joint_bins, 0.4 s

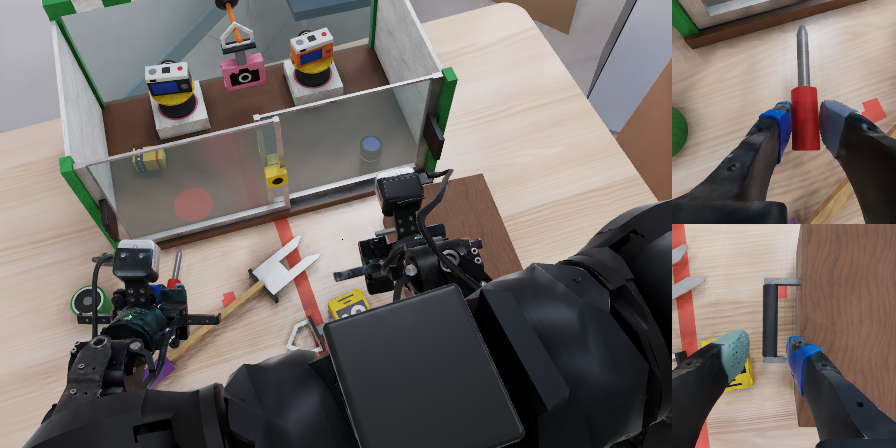R joints -17 5 -18 114 -4 -26 -62, 236 -108 114, 53 -5 -85, -10 -100 0, 27. L joints -2 -38 32 80 -38 -1 17, 307 164 50, 65 -28 -70, -35 -93 5, 16. Camera -51 66 787, 45 -16 -88, -34 -94 0

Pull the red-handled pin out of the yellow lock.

128 128 127 128 127 127 128 70 122 130 133 106 134 119 115 8
